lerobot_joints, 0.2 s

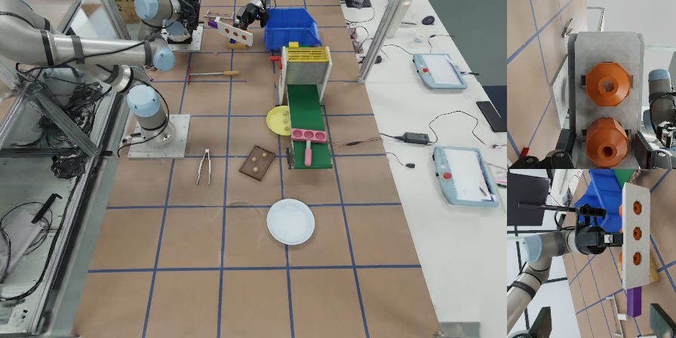R joints 119 -124 147 -175 -67 76, 227 21 365, 52 73 -44, -25 -36 -90, 88. L joints -78 -111 -110 -130 42 81, 349 106 212, -50 -86 -11, -1 -12 99, 55. Camera 427 -1124 998, 0 50 -87, 100 -1 -1
{"right_j1.pos": 118.8, "right_j2.pos": -124.4, "right_j3.pos": 146.9, "right_j4.pos": -174.5, "right_j5.pos": -66.7, "right_j6.pos": 76.5, "right_grip.pos": 100, "left_j1.pos": -78.2, "left_j2.pos": -110.6, "left_j3.pos": -109.6, "left_j4.pos": -129.9, "left_j5.pos": 42.4, "left_j6.pos": 81.4, "left_grip.pos": 62}

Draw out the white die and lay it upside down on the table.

{"right_j1.pos": 118.8, "right_j2.pos": -124.4, "right_j3.pos": 146.9, "right_j4.pos": -174.5, "right_j5.pos": -66.7, "right_j6.pos": 76.5, "right_grip.pos": 100, "left_j1.pos": -85.3, "left_j2.pos": -109.4, "left_j3.pos": -109.2, "left_j4.pos": -108.1, "left_j5.pos": 55.8, "left_j6.pos": 80.8, "left_grip.pos": 17}
